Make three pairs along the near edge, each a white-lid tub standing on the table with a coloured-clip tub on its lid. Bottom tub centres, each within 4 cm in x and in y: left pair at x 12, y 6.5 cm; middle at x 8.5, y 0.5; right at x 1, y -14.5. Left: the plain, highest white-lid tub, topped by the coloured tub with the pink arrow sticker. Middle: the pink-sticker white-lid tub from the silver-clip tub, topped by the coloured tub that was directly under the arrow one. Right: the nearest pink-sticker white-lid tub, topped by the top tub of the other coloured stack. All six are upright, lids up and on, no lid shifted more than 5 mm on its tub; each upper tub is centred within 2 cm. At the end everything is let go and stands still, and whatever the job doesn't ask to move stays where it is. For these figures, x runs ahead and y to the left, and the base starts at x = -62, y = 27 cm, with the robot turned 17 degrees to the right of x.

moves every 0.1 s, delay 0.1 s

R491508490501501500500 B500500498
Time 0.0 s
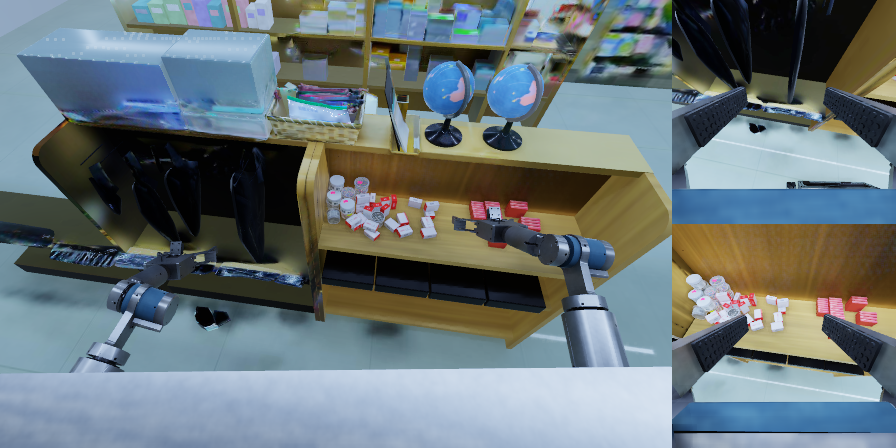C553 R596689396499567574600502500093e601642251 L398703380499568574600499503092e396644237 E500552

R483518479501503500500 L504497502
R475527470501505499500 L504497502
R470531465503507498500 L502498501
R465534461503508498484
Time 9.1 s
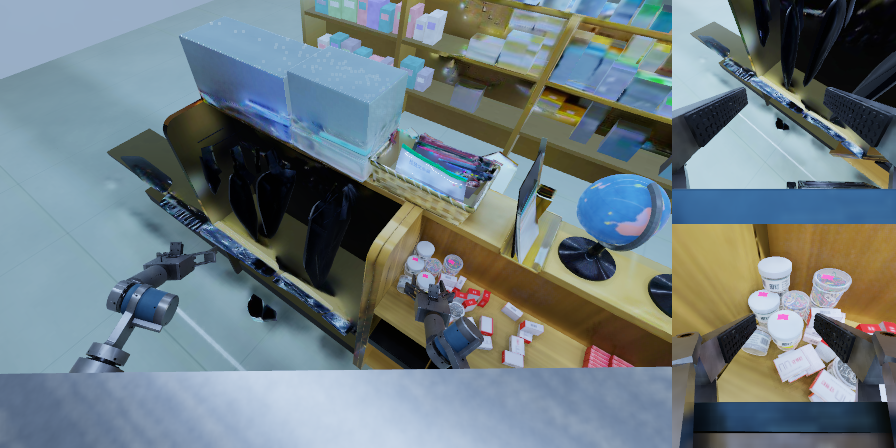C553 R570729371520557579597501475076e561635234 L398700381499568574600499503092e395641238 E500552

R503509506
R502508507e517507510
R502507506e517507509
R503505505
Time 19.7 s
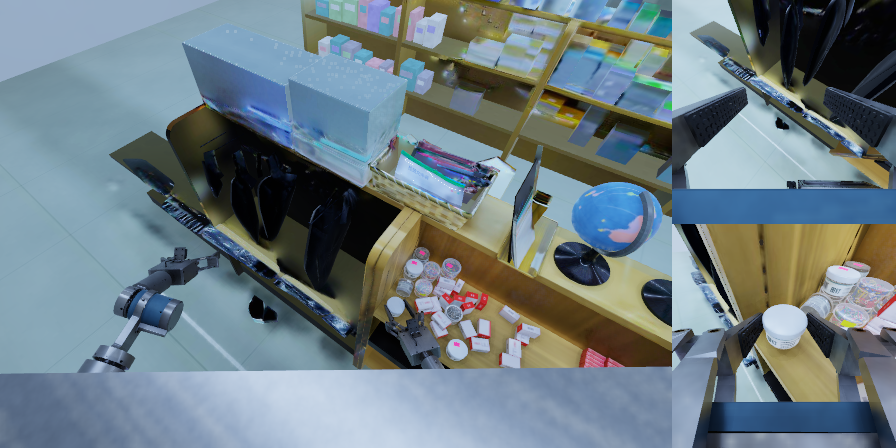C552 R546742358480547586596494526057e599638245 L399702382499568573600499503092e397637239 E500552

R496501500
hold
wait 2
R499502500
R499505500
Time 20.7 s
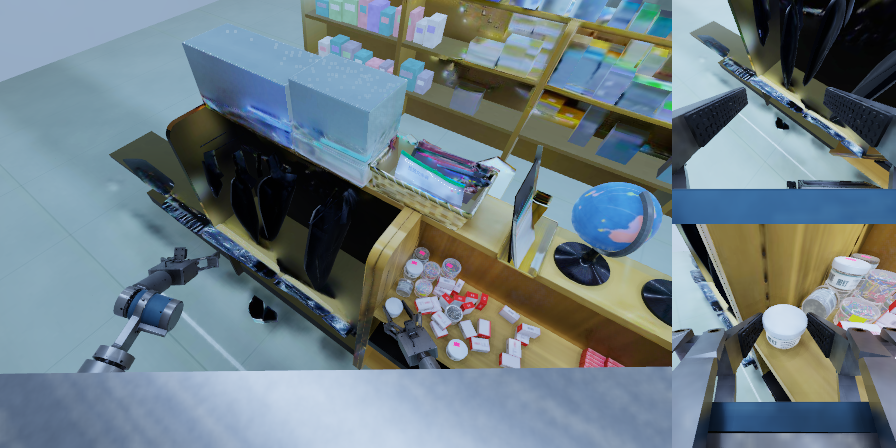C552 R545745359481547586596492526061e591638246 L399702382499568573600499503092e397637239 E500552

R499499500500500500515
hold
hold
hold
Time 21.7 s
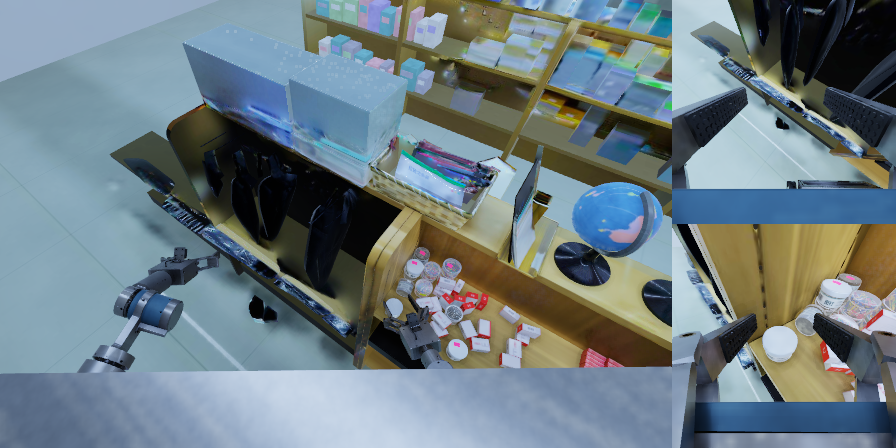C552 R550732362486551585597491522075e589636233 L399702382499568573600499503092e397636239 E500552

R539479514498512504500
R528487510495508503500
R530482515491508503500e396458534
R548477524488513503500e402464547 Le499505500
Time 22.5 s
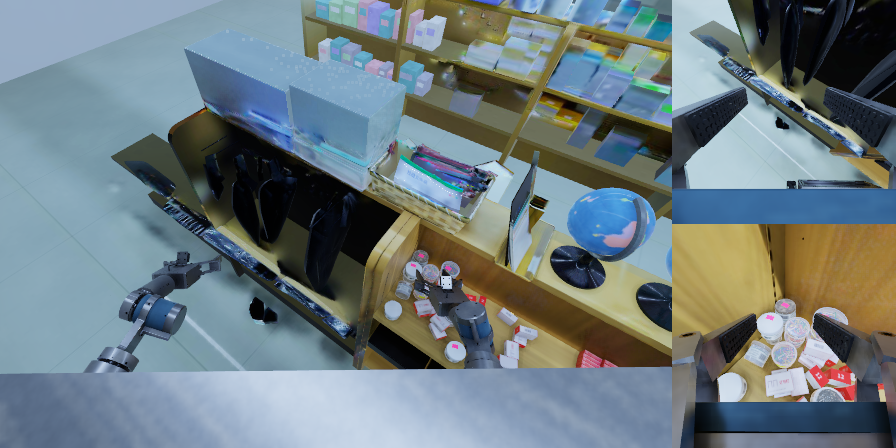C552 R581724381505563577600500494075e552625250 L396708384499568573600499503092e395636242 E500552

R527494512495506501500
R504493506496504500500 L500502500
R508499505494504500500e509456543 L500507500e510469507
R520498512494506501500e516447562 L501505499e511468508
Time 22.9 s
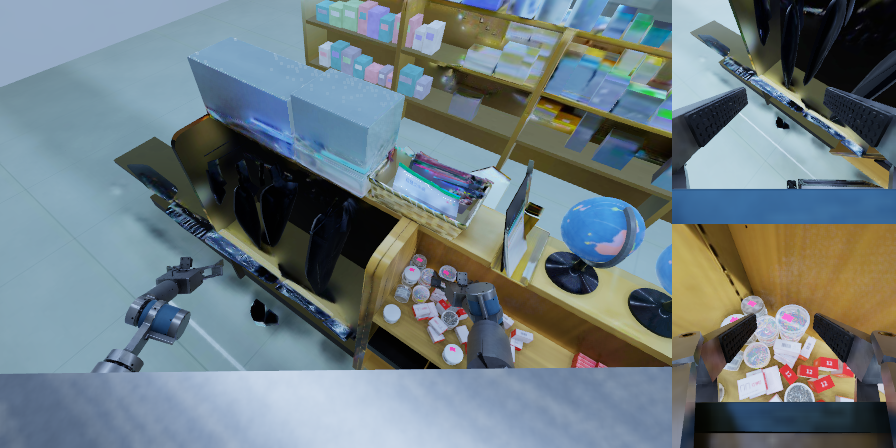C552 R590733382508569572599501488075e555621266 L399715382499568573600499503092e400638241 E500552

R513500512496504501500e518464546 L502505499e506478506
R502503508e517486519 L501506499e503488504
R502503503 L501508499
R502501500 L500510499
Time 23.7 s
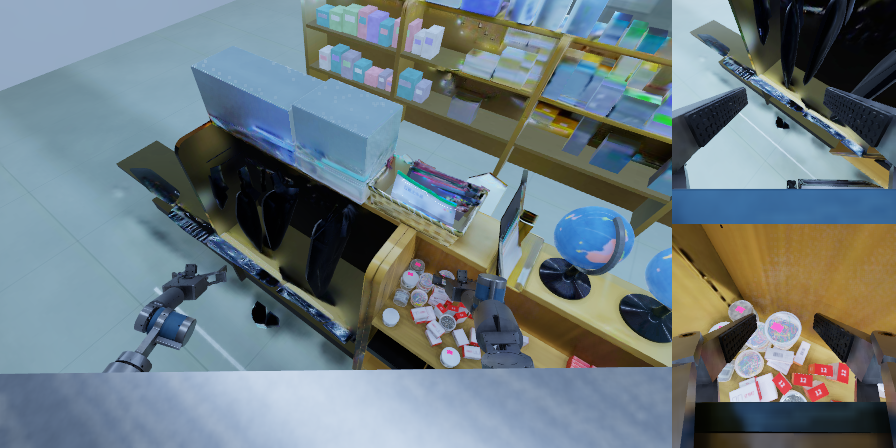C552 R592745384510571570599501485075e558623276 L397727379498568573600499504092e401643239 E500552

hold
hold
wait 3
R500505502
R499510503
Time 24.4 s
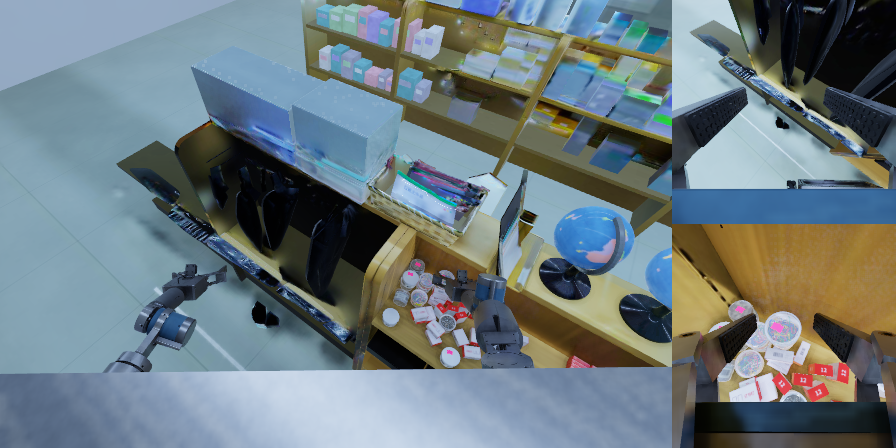C552 R592746384510571569599501485075e560624276 L397727379498568573600499504092e401643239 E500552

R500512502
R501513502
R501511502
R501508502500501500500
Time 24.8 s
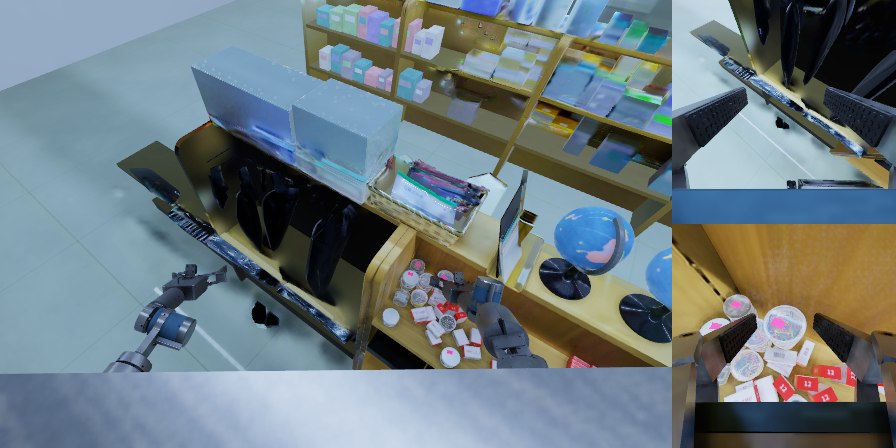C552 R591752386510571570599501485075e567627276 L397727379498568573600499504092e401643239 E500552

R502504501501501500492
R502501500500500500492
R501500499500500500485
R500499500500500500485
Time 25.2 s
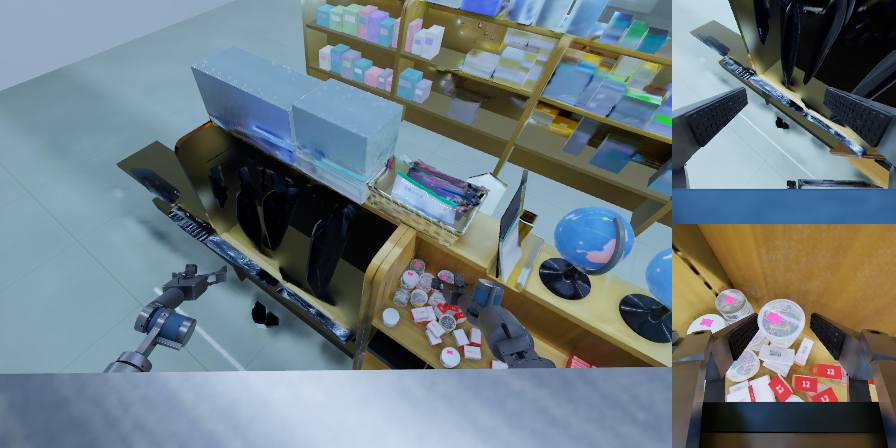C552 R592753386511571570599501484064e570629275 L397727379498568573600499504092e401643239 E500552

R500499501500500500485
R500500500500500500485
R500500500500500500492
R500499500500500500492
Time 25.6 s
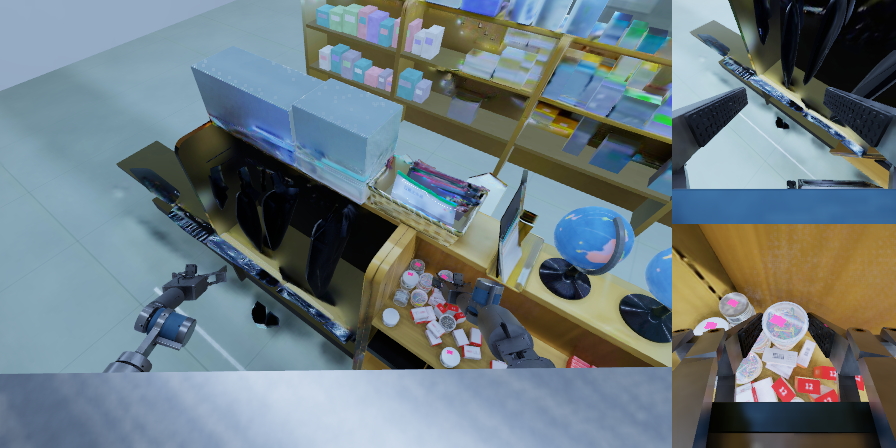C552 R591753386511571570599501484057e570629275 L396727379498568573600499504092e401643239 E500552

R500499500500500500492
hold
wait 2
R499491498
R497483496500499500490
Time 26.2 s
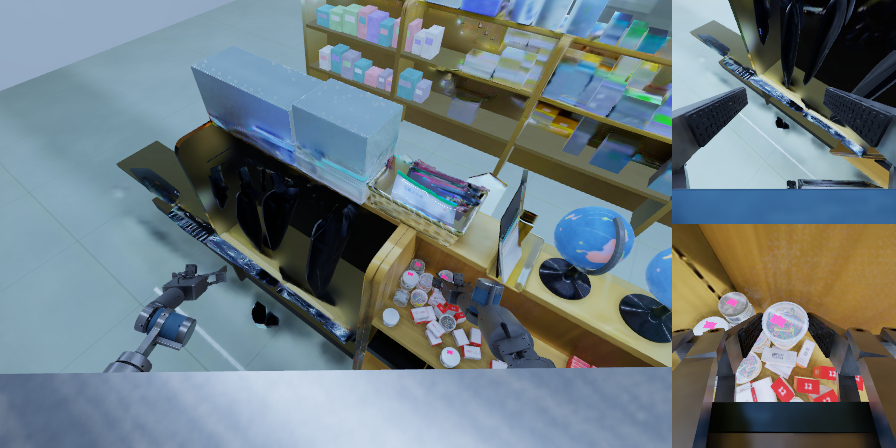C552 R593752385511571570599500484057e567628274 L397727379498568573600499504092e401643239 E500552

R479487487500492500490
R463492481500487500490
R452499475500483500490
R445503471500480500490
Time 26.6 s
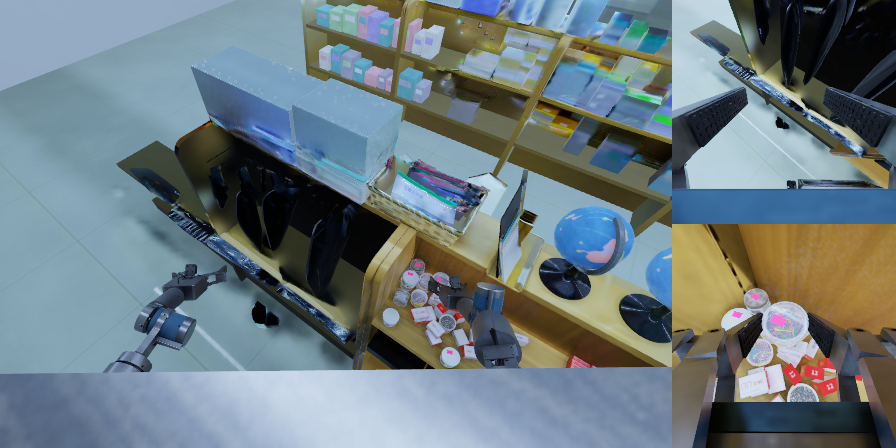C552 R579748378499571571600500502057e557626269 L396727379498568573600499504092e401643239 E500552

R442506469499479500490
R440509469499478500490
R445511471500479500490e506512475
R451512473500482501490e511513477
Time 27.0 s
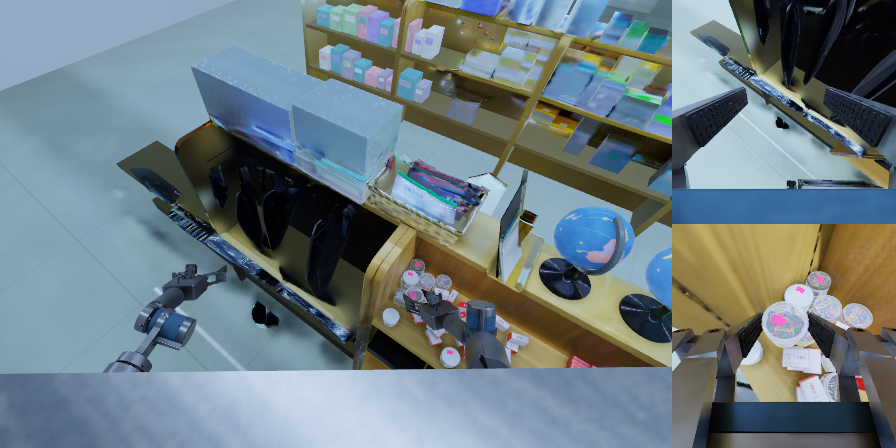C552 R554751365476571567594500534057e555629260 L396727379498568573600499504092e401643239 E500552

R465514479500487500490
R475513486500491500490
R488511493500496500490
R499511499e516507499
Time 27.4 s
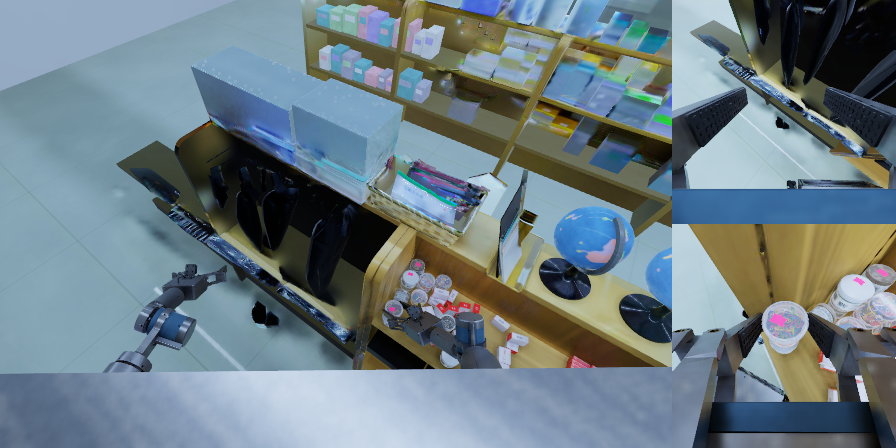C552 R542757358467571562588500547057e559632255 L396727379498568573600499504092e401643239 E500552

R501506500e512506497
R502502499
hold
hold
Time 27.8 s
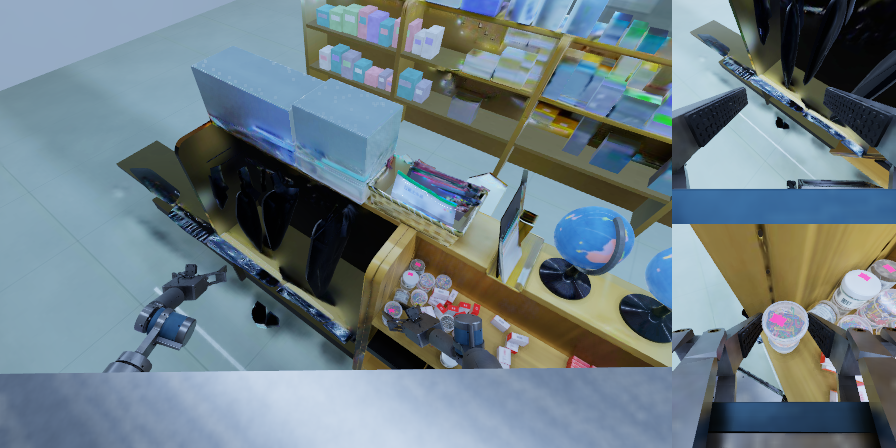C552 R543759358467571562588500547057e562634255 L396727379498568573600499504092e401643239 E500552

hold
R500503499
R500507499
R499507499
R501506500
R501504500500500500520
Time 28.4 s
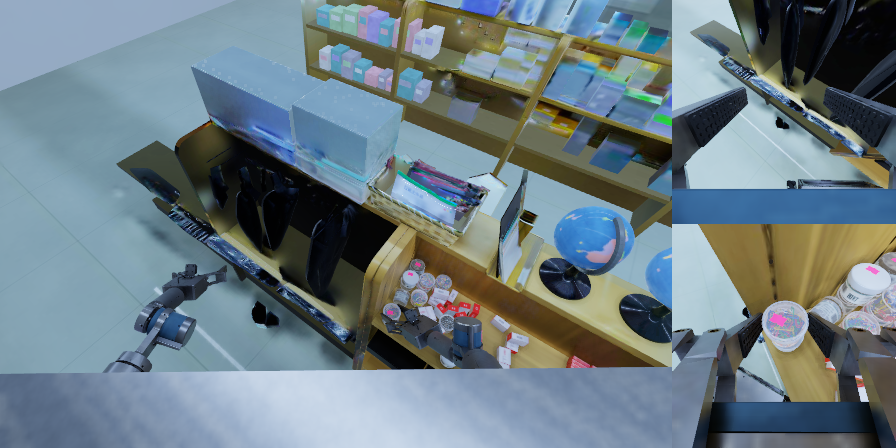C552 R542762357467571562588500547057e564634257 L396727379498568573600499504092e401643239 E500552

R501501500500500500520
R500500500500500500515
Re503502496
Re502502496
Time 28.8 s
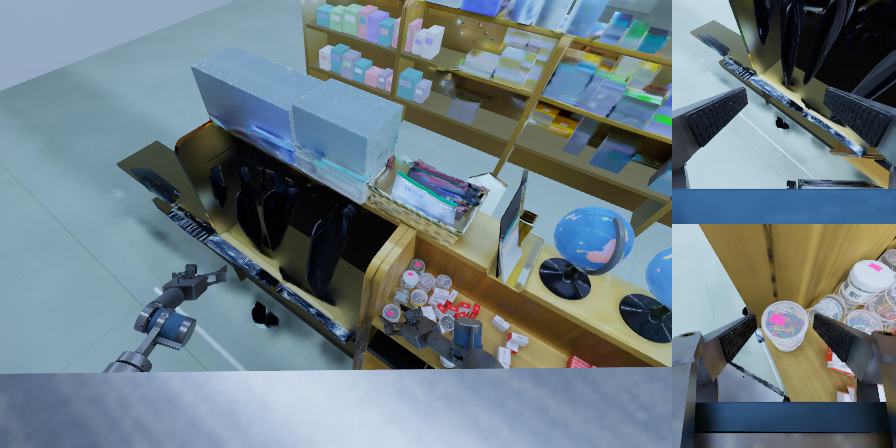C552 R542762358467571562588500547075e566635257 L396727379498568573600499504092e401643239 E500552

hold
hold
hold
hold
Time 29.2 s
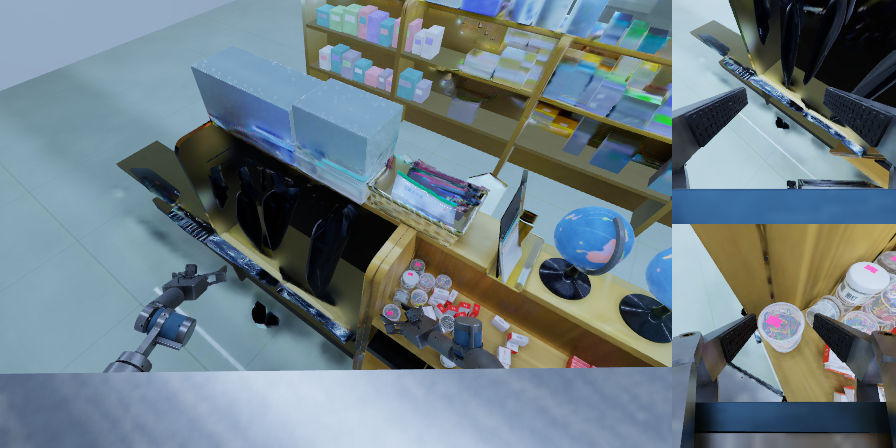C552 R543762358467571562588499547075e566635257 L396727379498568573600499504092e401643239 E500552

hold
hold
hold
hold
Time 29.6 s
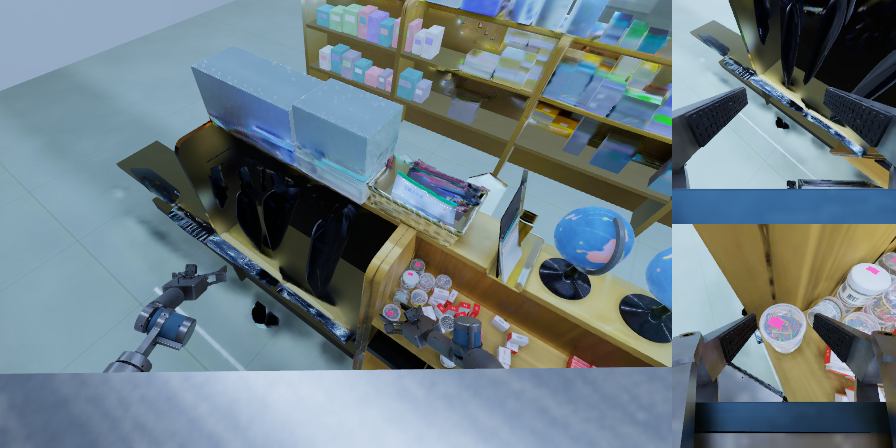C552 R542762358467571562588500547075e565635255 L396727379498568573600499504092e401643239 E500552

R501485500
R501470500
R507472508505498500500
R516477520509498500500e515508491
R530485533511499501500e537512506
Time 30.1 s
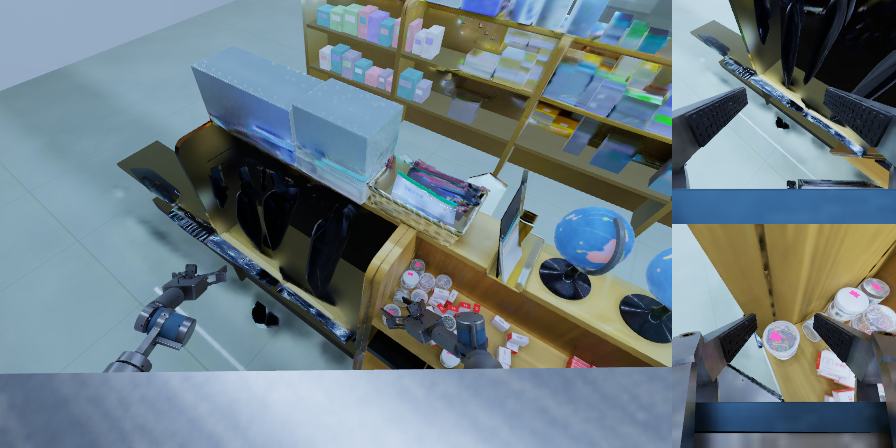C552 R546750363465566566588497548075e565635253 L396727379498568573600499504092e401643239 E500552

R539491541513498500500
R541496542513500501500
R538498542513500501500
R526502530509501502500
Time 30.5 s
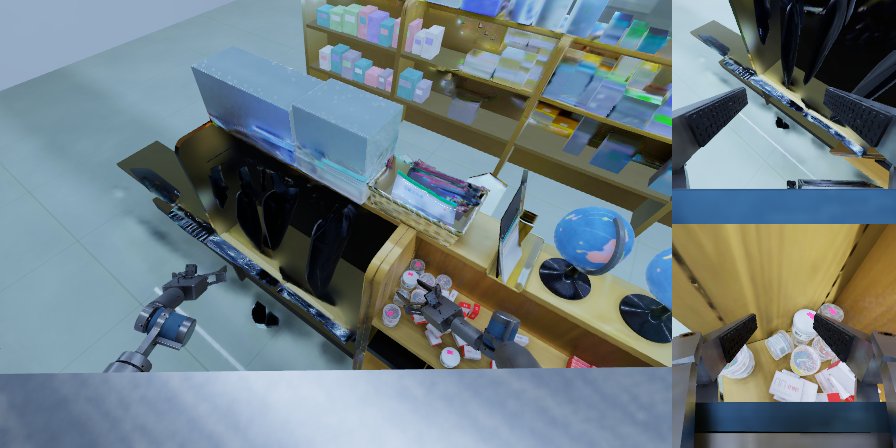C552 R560749379463552577585487550075e583639264 L396726380498568574600498504092e400645239 E500552

R514508521506501502500 L500503500
R502512511
R499511507e499515502 L500497499
R499506503e496509498 L501493499
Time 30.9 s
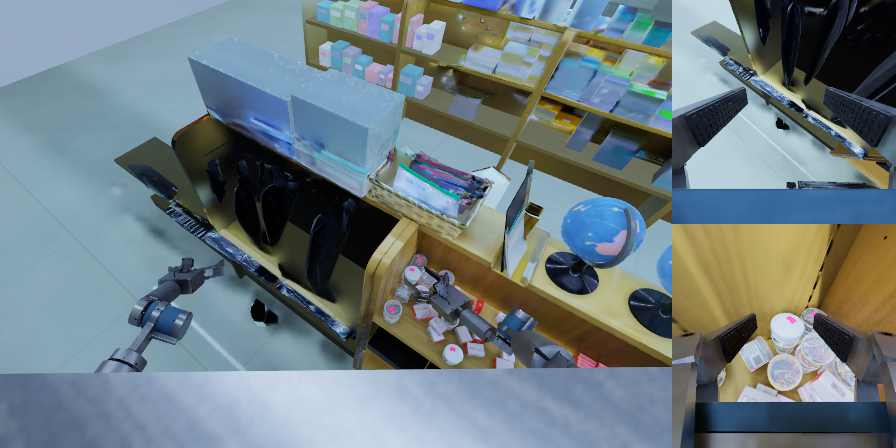C552 R567741387463547580587486548075e595631274 L399717384499567574600498503092e400640241 E500552

R501503500 L501493499
L501492500
L501494500
L500496500
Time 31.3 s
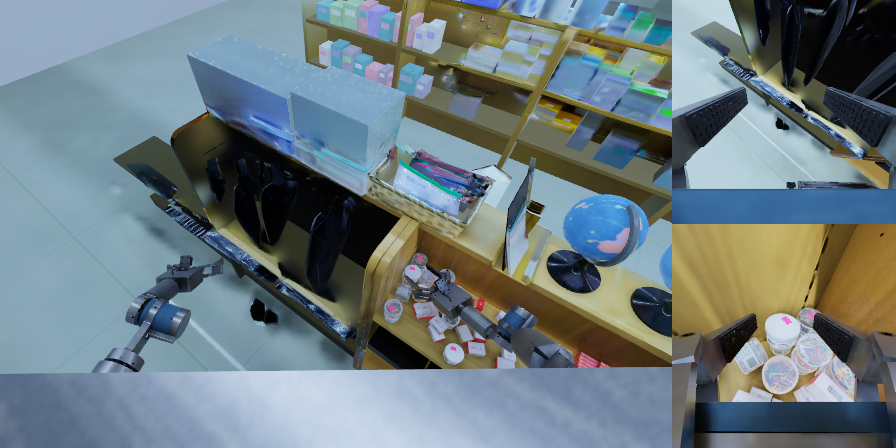C553 R571739380464547580587486547075e597630266 L403713377499568574600498503092e403639234 E500552

L500497500
hold
hold
hold
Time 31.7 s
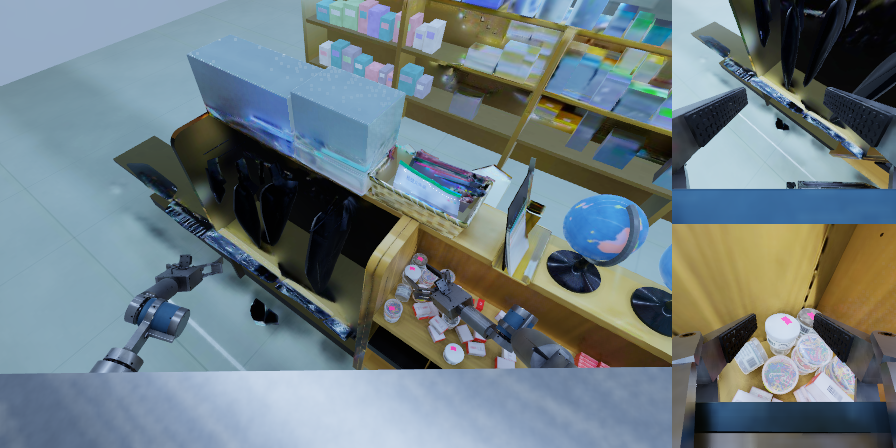C553 R571739380464547580587486547075e597631266 L403712377499568574600498503092e403640234 E500552

hold
R498504503
R497509505
R497512506500499499500
R497512507
R497510505
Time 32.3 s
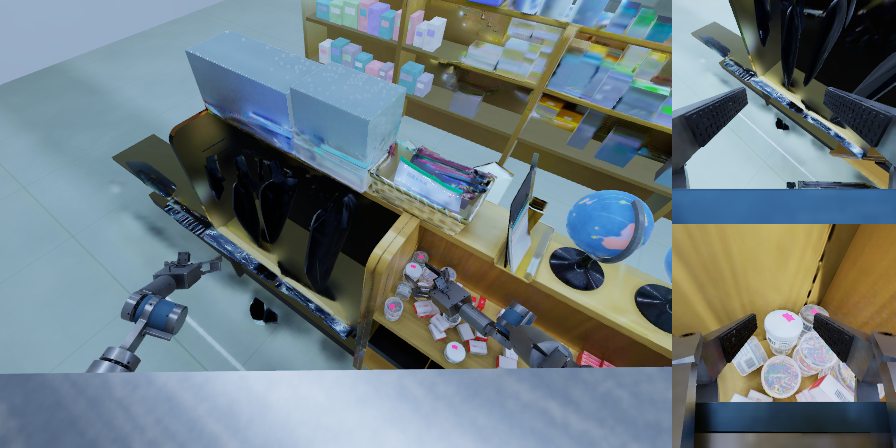C552 R565740387463547580587486548075e594631273 L399711381499568574600498503092e399641238 E500552

R497508504 L500497500
R500503504500500500492 L500495500
R501502501500500500492 L500496500
R500501500500500500485 L500496500
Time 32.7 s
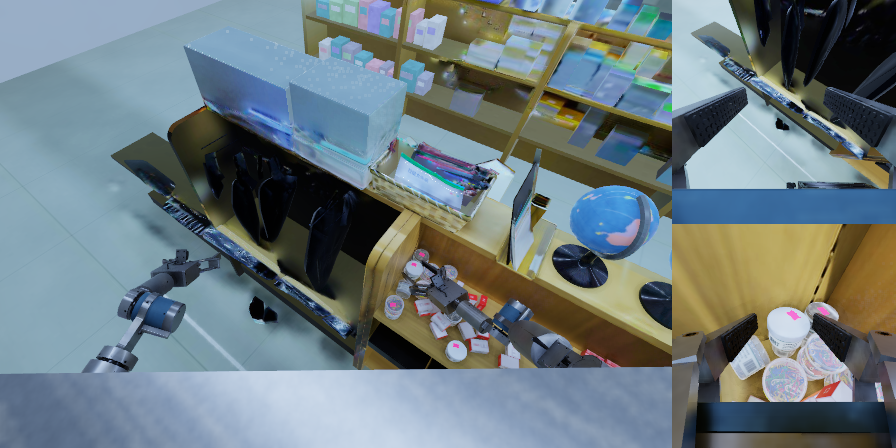C552 R564736389463548580586485549068e595626276 L399704383499568574600498503092e398637239 E500552

R500500500500500500485 L500497500
R501500500500500500485 L501497500
R500500501500500500485
R500501500500500500492
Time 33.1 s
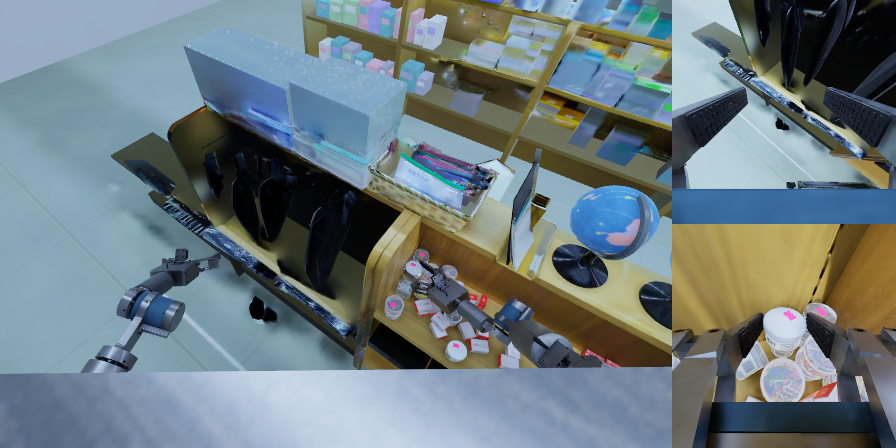C552 R564736389463548580586485549057e595626276 L399703383499568574600498503092e397637239 E500552

R500500500500500500492
R500501499500500500492
hold
hold
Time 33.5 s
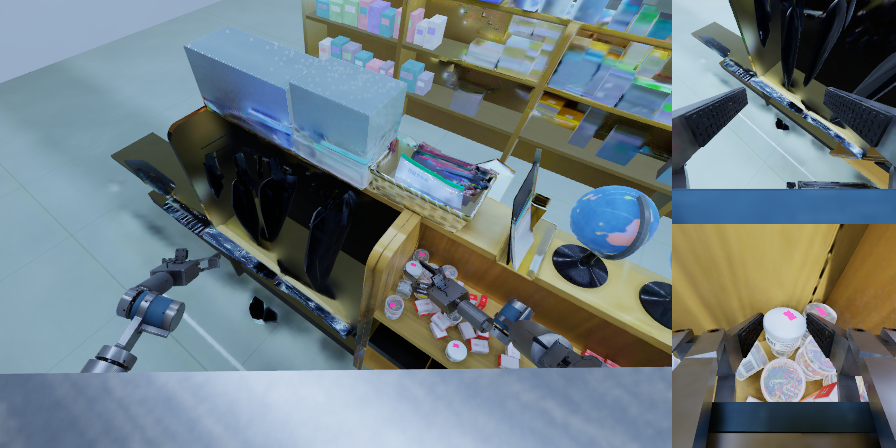C552 R564736389463548580586485549057e592627273 L399703383499568574600498503092e397637239 E500552

hold
R502492498
R504484497
R493484477500501499490
R488483464500503499490
R488489452500504499490
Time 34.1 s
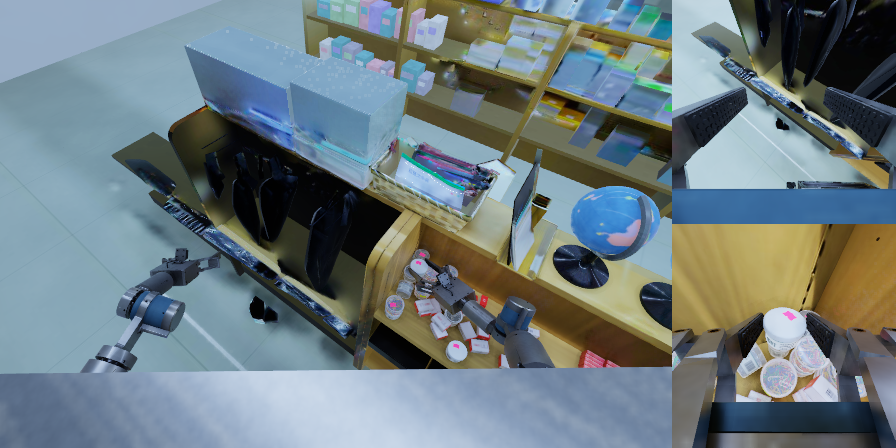C552 R564728382466548581588485545057e577631255 L399703383499568574600498503092e397637239 E500552

R491496443500506500490
R493503441500507501490e481498437
R494508441499507501490e490495440
R493514446499507500490
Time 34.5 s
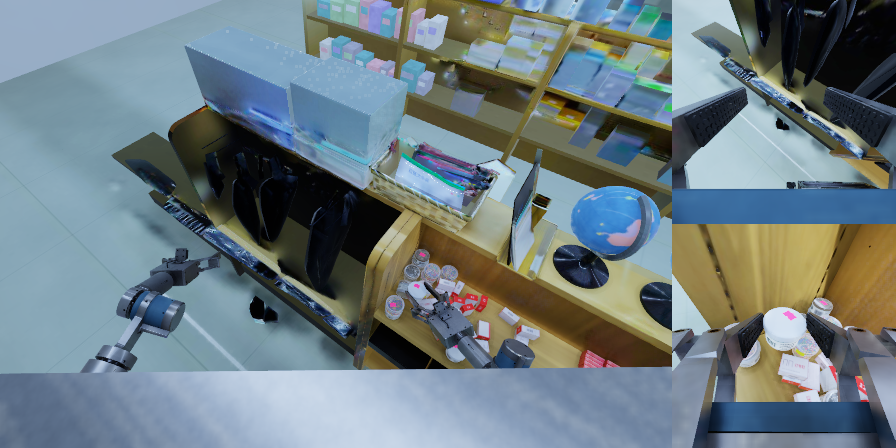C552 R561728358474547584592486537057e565631232 L399703383499568574600498503092e397637239 E500552

R491516454500507500490
R491518469499507501490
R492520482499506502490e503501496
R497521498500504501490e514508508
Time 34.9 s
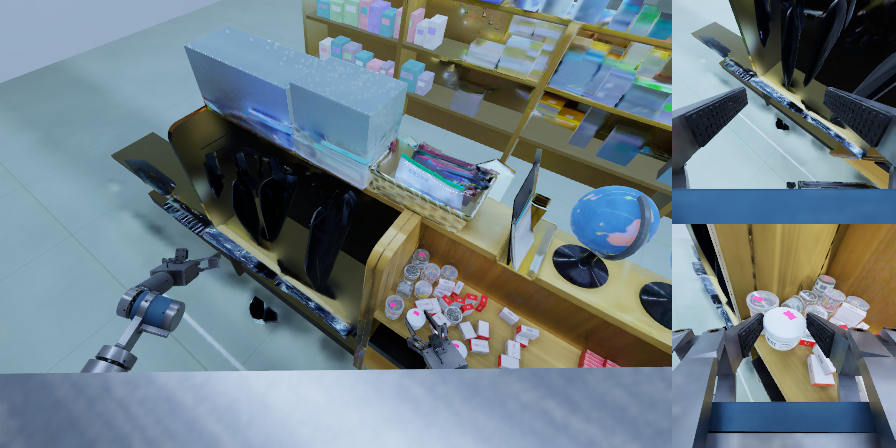C552 R557734344482547586595485528057e563629224 L399703383499568574600498503092e397637239 E500552

R503522510500503501490
R503517509
R501513504
R500508502
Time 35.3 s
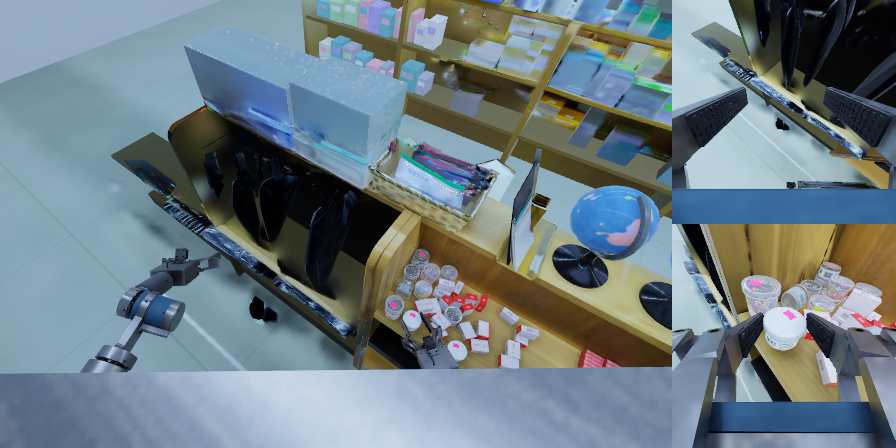C552 R558743346484548586595485526057e567631230 L399703383499568574600498503092e397637239 E500552

R501502502
hold
hold
hold
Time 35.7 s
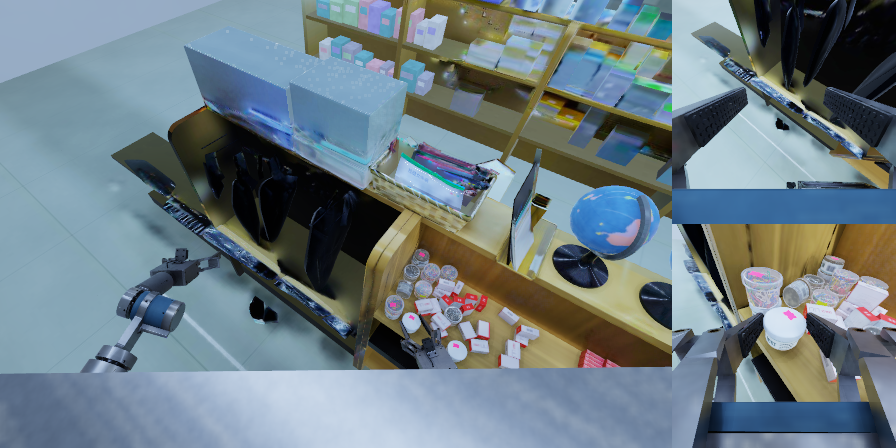C552 R557744346483548586596486526057e568632232 L399703383499568574600498503092e397637239 E500552

R501503500
R503507500
R504507501
R504505501
R503503501500500500520
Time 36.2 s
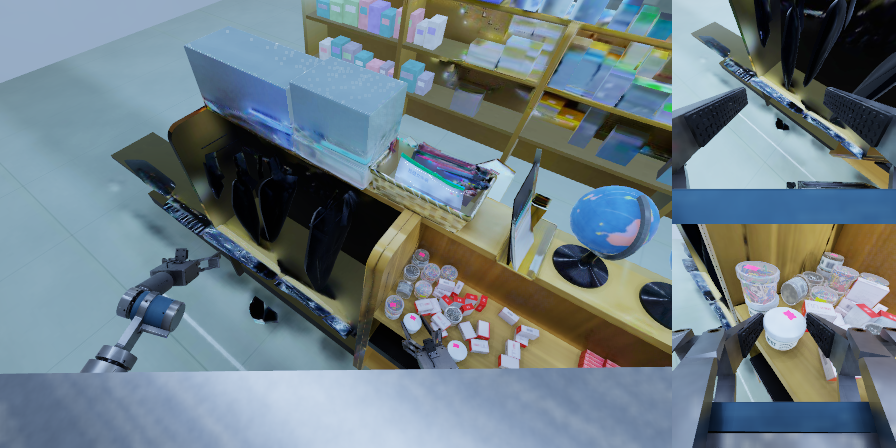C552 R559746347484548586596486526057e570632234 L399703383499568574600498503092e397637239 E500552

R501501500500500500520
R500500500500500500515
hold
hold
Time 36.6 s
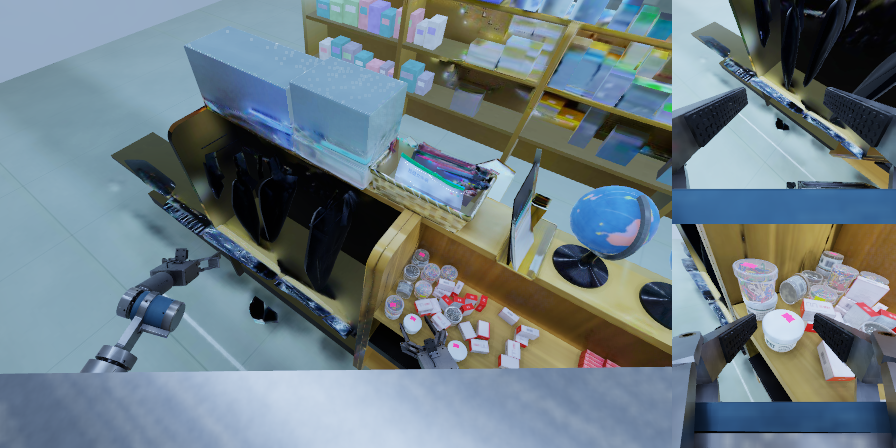C552 R559746347484548586596486526075e570632233 L399703383499568574600498503092e397637239 E500552

hold
R499490500
R497479500500500499500
R506475511498497496500
R517475522496495495500
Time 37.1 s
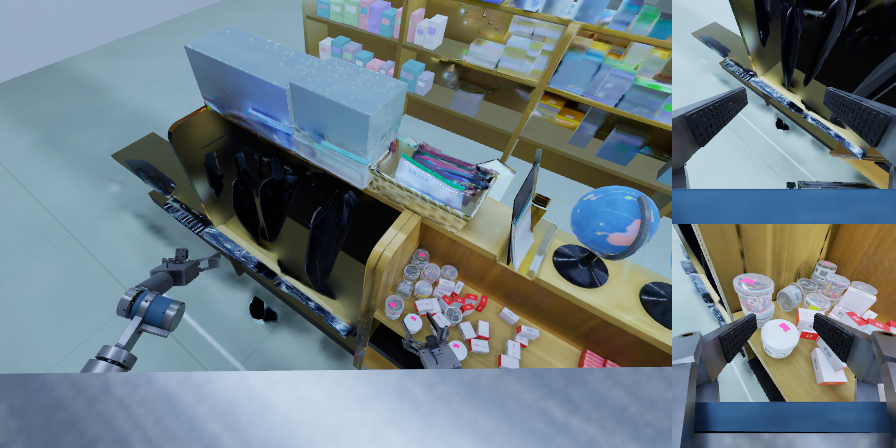C552 R560739348483549585595486527075e569632229 L399703383499568574600498503092e397637239 E500552

R524477535496493492500e529510494
R528480544495492491500e524510516
R531484550494491489500
R530488555494491489500
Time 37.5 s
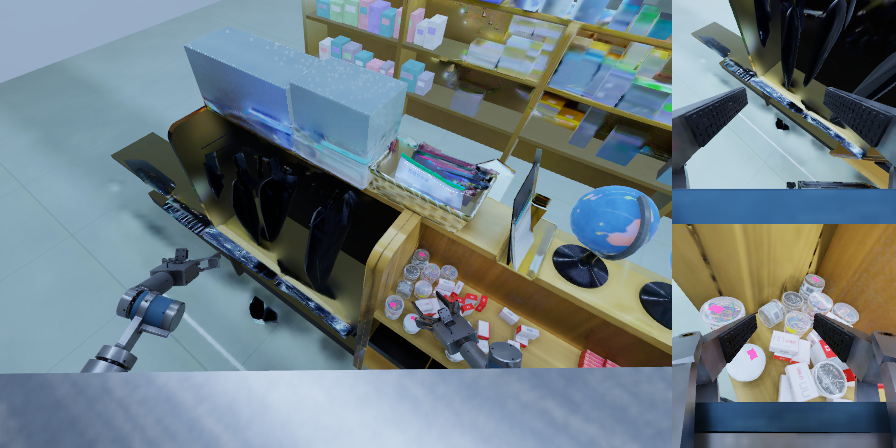C552 R572731365481558579590479537075e574633233 L399703383499568574600498503092e397637239 E500552

R523493549495492491500
R519497544495493493500
R512502530496495495500
R505507517498497497500
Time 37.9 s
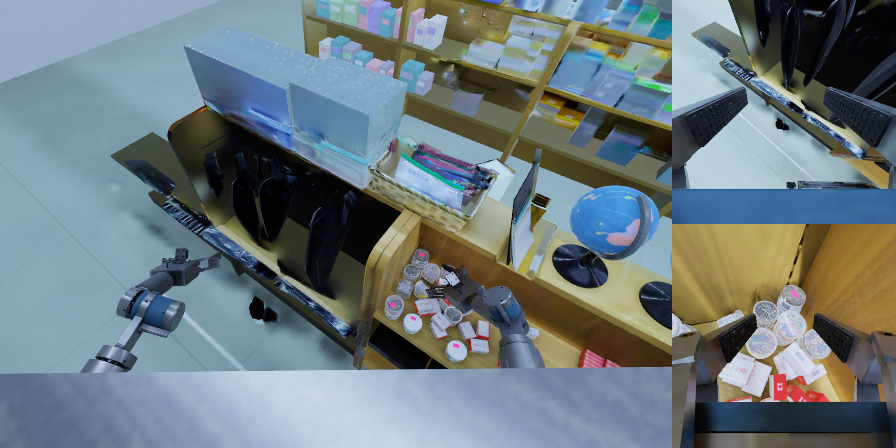C552 R580729384480565573583472548075e577633252 L399703383499568574600498503092e397637239 E500552

R501511509
R500510507
R500505504
hold
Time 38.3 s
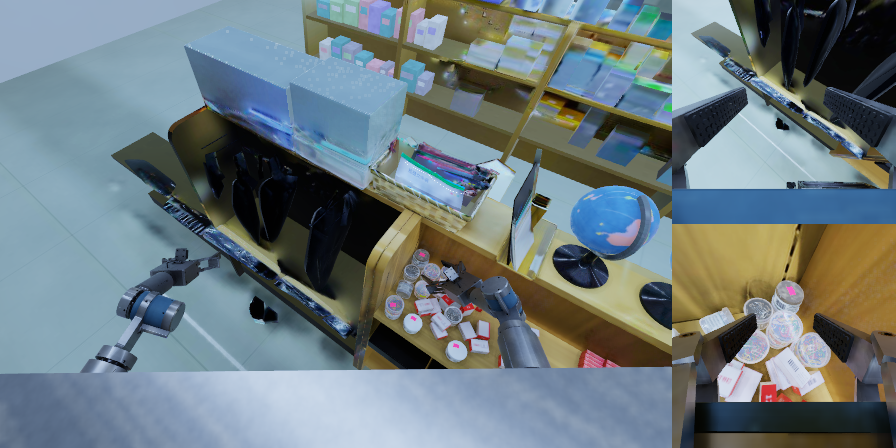C552 R579733386479567572583473549075e579632258 L399703383499568574600498503092e397637239 E500552

hold
hold
R501504503
R501509505
R502510506
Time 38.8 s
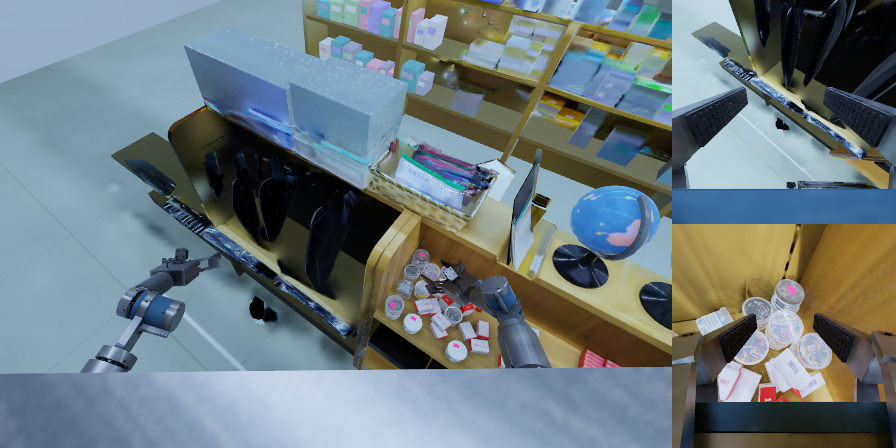C552 R580735387480567572583473549075e581632260 L399703383499568574600498503092e397637239 E500552

R501511506
R501509506
R501506505
R501503503500501500492
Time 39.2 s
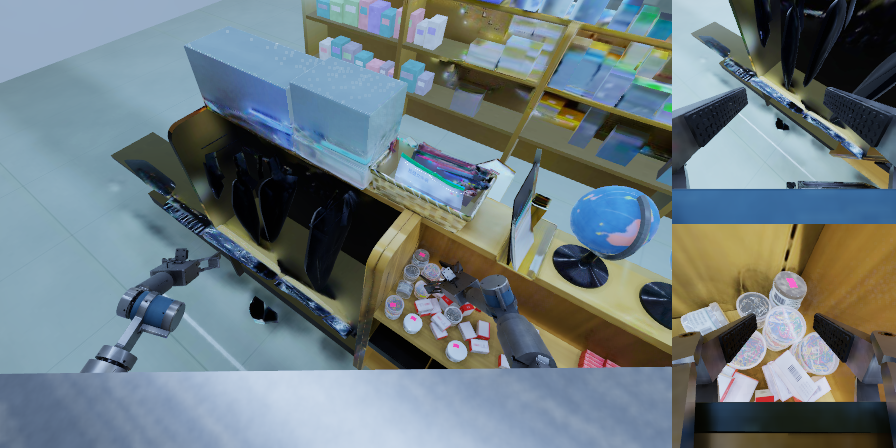C552 R580739389479567572583473549075e584631265 L399703383499568574600498503092e397637239 E500552

R501501501500501500492
R500501500500500500485
R500500500500500500485
R500500500500500500485
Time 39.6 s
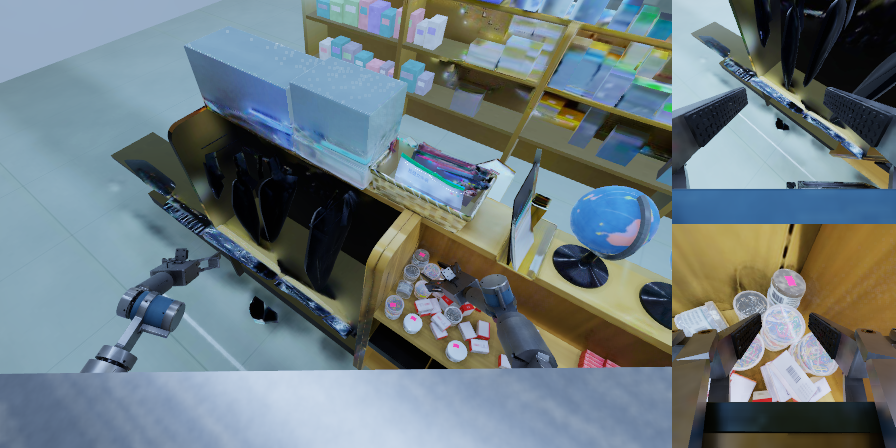C552 R580740389480567572583473549060e584631266 L399703383499568574600498503092e397637239 E500552

R500501500500500500485
R500500500500500500492
R498487496500500500492
R495475491500501500492
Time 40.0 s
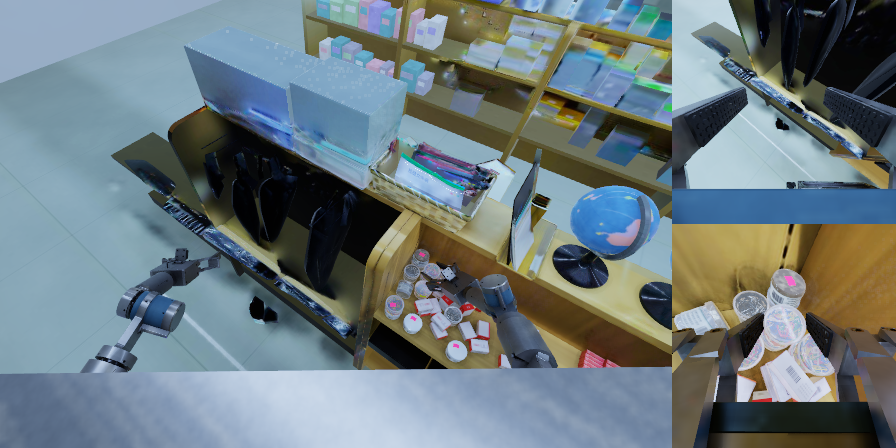C552 R581737390480566572583472548056e581631262 L399703383499568574600498503092e397637239 E500552

R483477480499502499490
R475481472499503499490
R482488458500505500490
R493494448500507500490
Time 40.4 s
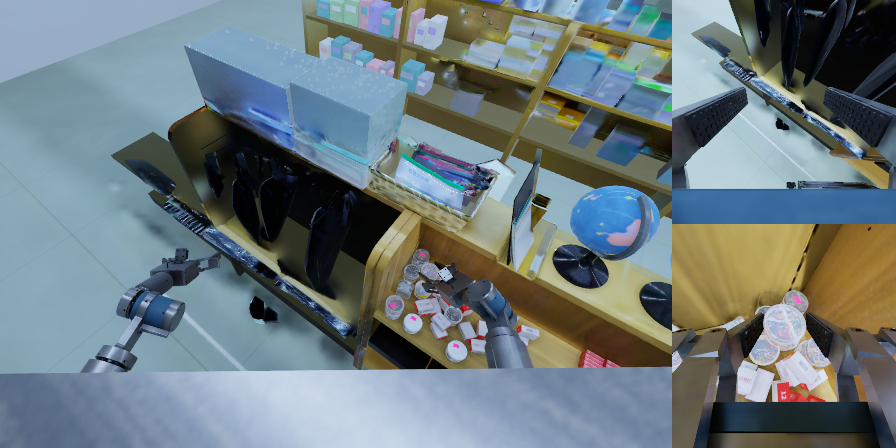C552 R573727378484567573585472544056e568631246 L399703383499568574600498503092e397637239 E500552

R504500439499509500490
R512503435500509500490e488493440
R519506434500509500490e499492441
R524507435499509500490
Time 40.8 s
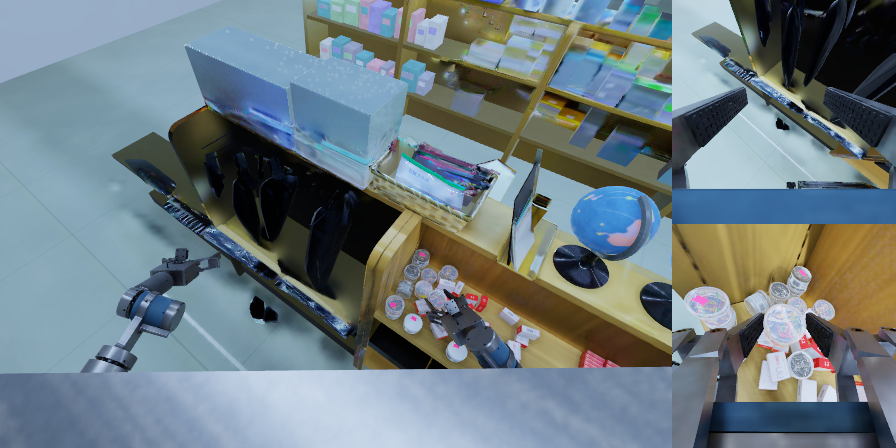C552 R578728351495567574591472531056e561628223 L399703383499568574600498503092e397637239 E500552

R525509441499508500490
R524510447500507500490
R519510461500505500490
R514511473
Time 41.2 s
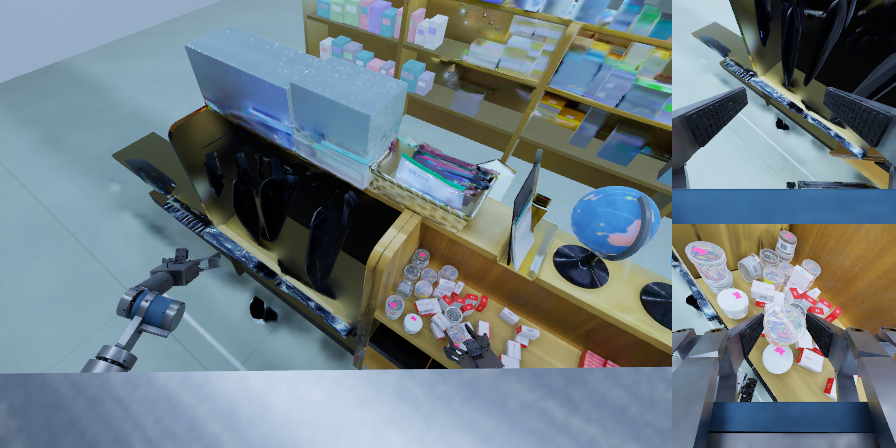C552 R588732329503567574594473521056e565625206 L399703383499568574600498503092e397637239 E500552

R507511487
R503511497
R501506500
hold
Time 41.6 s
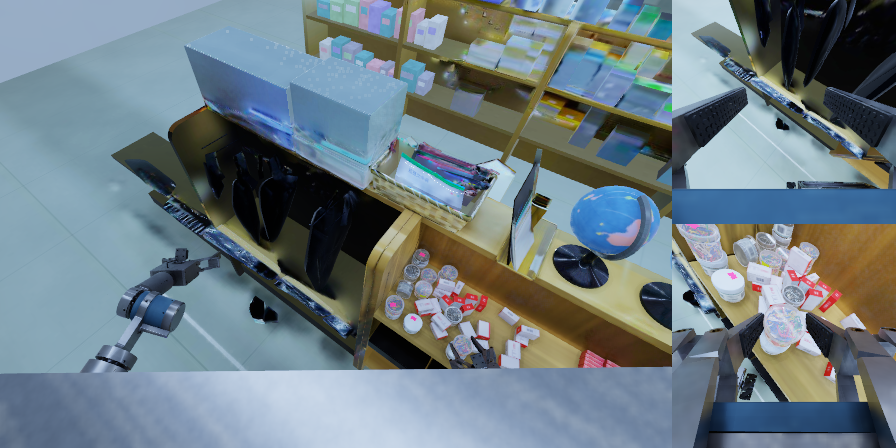C552 R590735326503567574594473521056e570625202 L399703383499568574600498503092e397637239 E500552

hold
hold
R499506500
R499511499
R499511499
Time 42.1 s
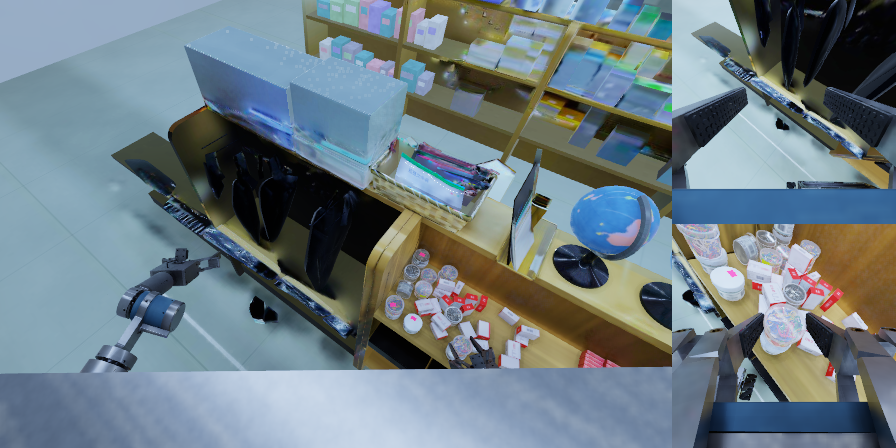C552 R590737326503567574594473521056e571626202 L399703383499568574600498503092e397637239 E500552

R500509500
R500505500500501500522
R500501501500501500522
R500501500500500500516
